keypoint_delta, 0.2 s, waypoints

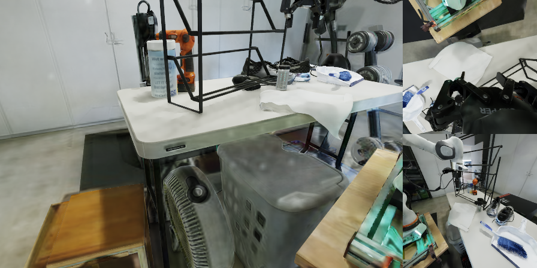R 321 4 776, -2 99 -14, -98 -4 -19, 88. Camera 253, -1 43 90, 100 1 0

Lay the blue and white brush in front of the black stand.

R537508535503498501501503512
